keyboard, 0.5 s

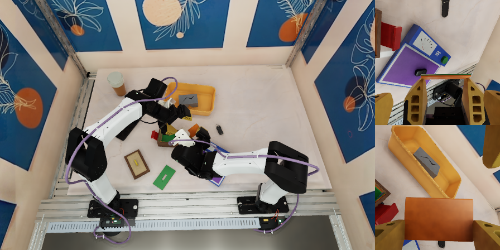R 17 812 432, -1 32 95, 70 -68 23, 59. L -36 781 460, 71 70 -4, 69 -68 24, 84. Camera 961, -2 86 51, 100 2 0

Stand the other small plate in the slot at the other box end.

R> w1 x10 L> d1
